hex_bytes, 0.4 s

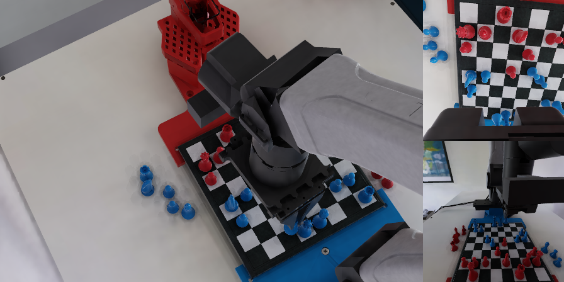R 93 720 212, 0 100 0, 82 0 57, 6. Camera 785, 0 92 39, 100 0 0

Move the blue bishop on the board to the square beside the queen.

7BF7FC8957FF7B9813FFF
